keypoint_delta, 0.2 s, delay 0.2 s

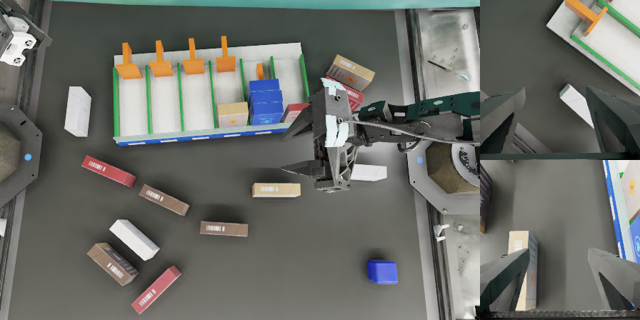R 99 540 130, -73 68 -5, 0 7 100, 42. L -298 461 302, 32 90 31, 68 0 -73, 42. Camera 677, 4 98 21, 100 -4 0

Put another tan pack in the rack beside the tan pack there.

R553553441495499504493491513 L500500500503500497497500503
